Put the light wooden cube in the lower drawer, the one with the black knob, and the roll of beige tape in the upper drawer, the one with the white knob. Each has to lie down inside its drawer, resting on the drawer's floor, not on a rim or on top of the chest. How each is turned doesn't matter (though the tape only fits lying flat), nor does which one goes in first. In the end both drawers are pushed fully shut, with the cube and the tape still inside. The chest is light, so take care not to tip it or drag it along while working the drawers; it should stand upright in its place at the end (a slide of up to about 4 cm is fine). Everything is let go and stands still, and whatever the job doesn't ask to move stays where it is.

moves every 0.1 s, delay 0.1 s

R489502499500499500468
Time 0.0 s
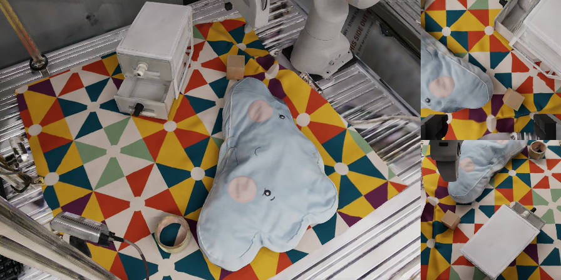C559 R516633420501600500453500588079e617549475

R477504497500498500468
R455508495500489500483
R435513494501481499505
R419519494502470498506
R409523492503463497500
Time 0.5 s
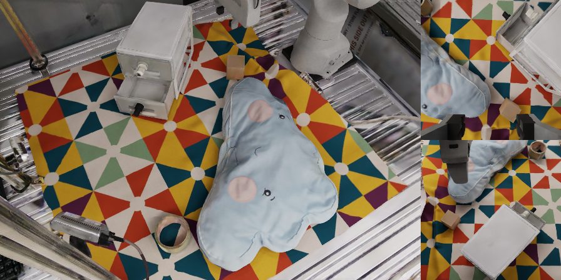C559 R507632418498600497444501583047e609546472

R406525490504459497500
R407526488504457498500
R409525487504458499500
R412523487504461499500
R422520488503469499500
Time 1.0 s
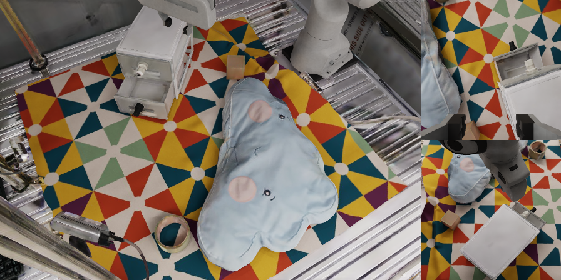C559 R476639416499600499411500545046e580542459

R432518488501477499500
R448516490500486498500
R461514492499492498500
R476510496499496498500
R487506498499498498500
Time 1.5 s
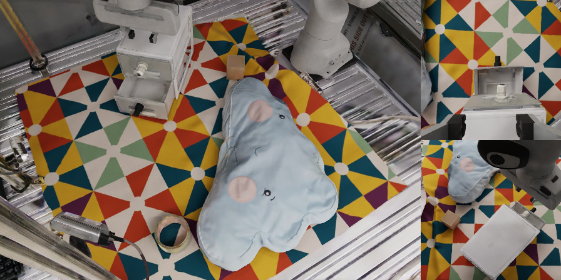C559 R455644412498600501403498522046e562547448

R494503500
R497502501
R497503501499499497500
R498503501499499497500
R497503501
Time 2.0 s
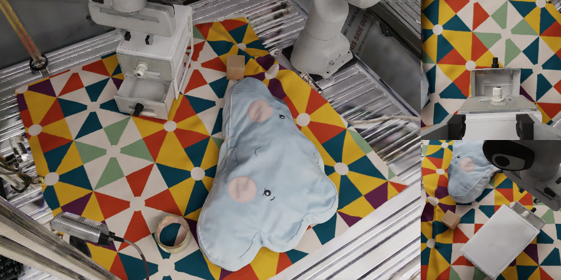C559 R454644412499600501402499522046e560548447

R497503501
R498503500
R499502500
hold
hold
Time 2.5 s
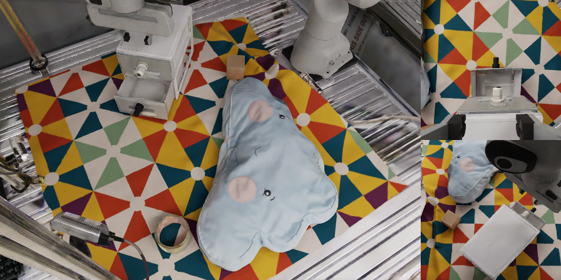C559 R453645412501600500402500521046e558549446

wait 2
R499510496
R497522491
R493542482
R488558474
R485570467
R483575464500501501500
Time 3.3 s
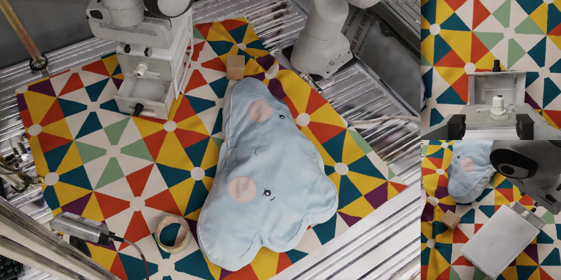C559 R452655409502600500402502521046e553552442

R482575464
R482573465
R483569468500502502500
R485565471500503503500
R488554478500503503500
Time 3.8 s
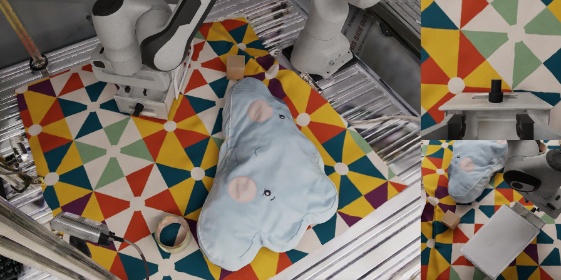C559 R447683398502600500402502520046e538565432

R492544484500503502500
R494531489500503502500
R496522491499503502500
R497511492499503503500
R498504492499503502500
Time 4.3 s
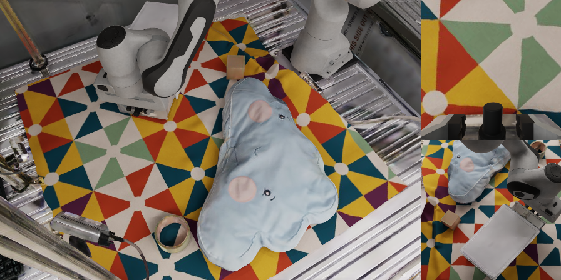C559 R445699395502600501402502521046e531575427

R498500493499503502500
R498498493499503502500
R499499493499502502500
R500499494499502502500
R500500494
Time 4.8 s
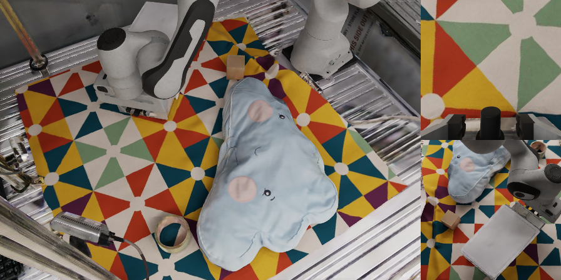C559 R445700395501600501402501521046e530575427

R500500497
hold
hold
R501501502
R501501502
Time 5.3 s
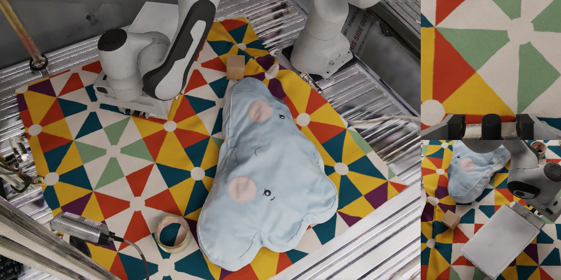C559 R445699393500600500403500523046e530575427

R501501501
hold
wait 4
R501499501501500500495
R501499501501500500495
R501499501500500500494
